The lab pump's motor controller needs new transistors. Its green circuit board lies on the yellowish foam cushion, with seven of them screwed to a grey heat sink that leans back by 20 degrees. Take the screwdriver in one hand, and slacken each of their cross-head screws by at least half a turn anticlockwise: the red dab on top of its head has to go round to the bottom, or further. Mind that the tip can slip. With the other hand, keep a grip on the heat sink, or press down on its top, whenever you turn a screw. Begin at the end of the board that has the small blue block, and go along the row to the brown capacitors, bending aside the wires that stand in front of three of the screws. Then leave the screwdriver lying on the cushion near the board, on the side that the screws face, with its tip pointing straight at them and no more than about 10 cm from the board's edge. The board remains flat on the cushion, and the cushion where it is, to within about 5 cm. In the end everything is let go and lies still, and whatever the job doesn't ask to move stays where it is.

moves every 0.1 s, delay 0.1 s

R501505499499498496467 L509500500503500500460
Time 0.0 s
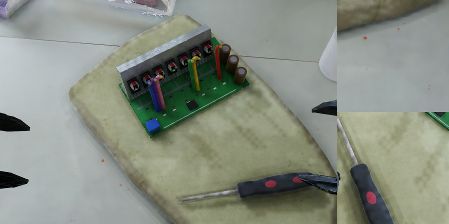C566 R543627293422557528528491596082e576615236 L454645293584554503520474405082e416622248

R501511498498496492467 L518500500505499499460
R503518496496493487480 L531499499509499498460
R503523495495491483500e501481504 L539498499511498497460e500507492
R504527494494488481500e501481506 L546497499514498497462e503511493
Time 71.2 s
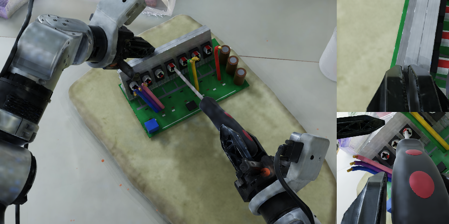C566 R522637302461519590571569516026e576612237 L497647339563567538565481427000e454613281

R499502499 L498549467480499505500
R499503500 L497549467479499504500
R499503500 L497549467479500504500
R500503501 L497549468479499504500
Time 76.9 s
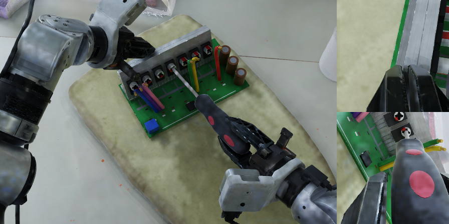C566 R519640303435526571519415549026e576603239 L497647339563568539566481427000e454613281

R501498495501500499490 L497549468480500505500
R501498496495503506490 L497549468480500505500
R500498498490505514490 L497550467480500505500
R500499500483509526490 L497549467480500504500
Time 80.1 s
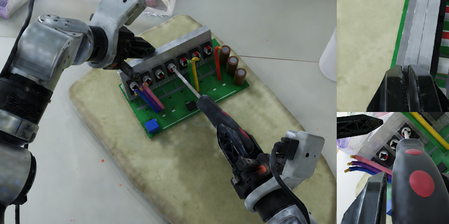C566 R521638304461519590570570516026e575616236 L497647339563568538565481427000e454613281

L497549468480499505500
L497549468480499504500
R499500501 L497549468480499504500
R499500502 L497549468480500504500
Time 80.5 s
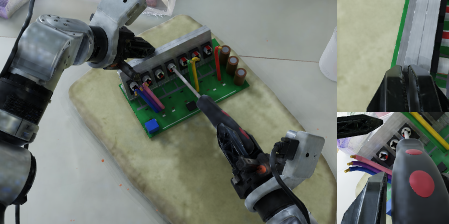C566 R521638304461519590570570516026e575616236 L497648339563568539565481427000e454613281

R499501503501499498490 L497549468480500504500
R498501504502498497490 L497549468480500504500
R497501503508494488490 L497549468480499504500
R496501503513491479490 L497549467479500504500
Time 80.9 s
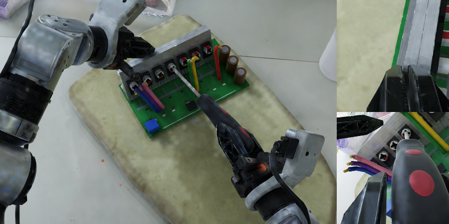C566 R521638304461518590572568518026e575616236 L496648339563568539566481427000e454613281

R496501501519487469490 L498549467479500504500
R496502500522486465490 L498549466479500504500
R496503499523485462490 L499549466479500504500
R497503500523485462490 L499549466479500504500
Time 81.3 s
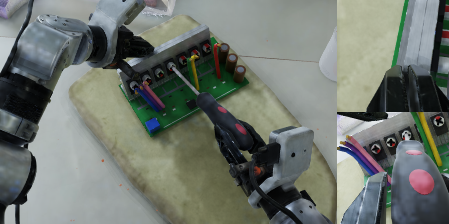C566 R520638304453514587585533540026e576613237 L496648340563567539566481427000e454613281

R497503500524485461490 L498549466479500504500
R498504500524485462490 L498548466479500504500
R499504500524486462490 L499548466479500504500
R499504501524486462490 L498549466479500504500
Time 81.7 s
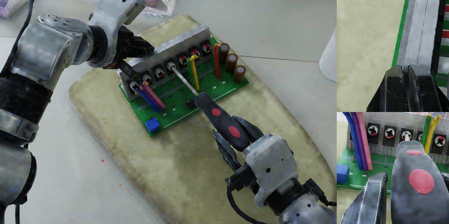C566 R519638304443514581578479558026e576609238 L496648340563568539566481427000e454613281

R500504501524486462490 L498549466479500504500
R500504501524487462490 L498549466479500504500
R501504502524487462490 L498549466479500504500
R501504502524487463490 L499549466479500504500
